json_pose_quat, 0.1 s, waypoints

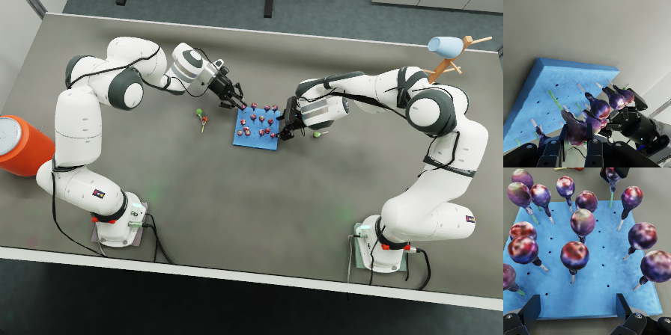R 433 -80 21, 5 67 -74, 100 -7 1, 84. L 492 78 83, -38 -80 -47, 55 -60 58, 23. Camera -200 -5 1206, 34 2 -94, 9 -100 2
{"right": {"position": [0.433, -0.080, 0.021], "rotation": [0.244, -0.681, -0.637, -0.267], "gripper": 0.084}, "left": {"position": [0.492, 0.078, 0.083], "rotation": [0.409, 0.840, 0.176, -0.309], "gripper": 0.023}}

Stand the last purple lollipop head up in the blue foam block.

{"right": {"position": [0.428, -0.085, 0.002], "rotation": [0.245, -0.683, -0.638, -0.258], "gripper": 0.085}, "left": {"position": [0.498, 0.071, 0.098], "rotation": [0.423, 0.833, 0.168, -0.314], "gripper": 0.000}}
